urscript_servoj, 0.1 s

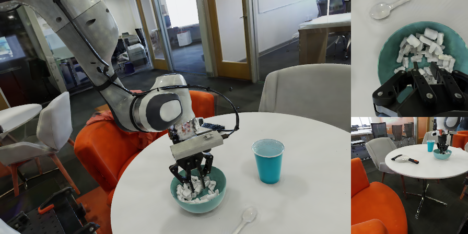R joints -20 37 1 -123 -30 155 -57, 505 -176 55, -9 -17 -98, -91 42 1, 32. Camera 177 -604 535, 54 74 -40, 73 -65 -22
servoj([-0.3490, 0.6447, 0.0258, -2.1427, -0.5252, 2.7052, -0.9954])
rq_move(164)

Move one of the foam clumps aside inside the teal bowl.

servoj([-0.3436, 0.6724, 0.0222, -2.1086, -0.5271, 2.7111, -0.9911])
rq_move(165)
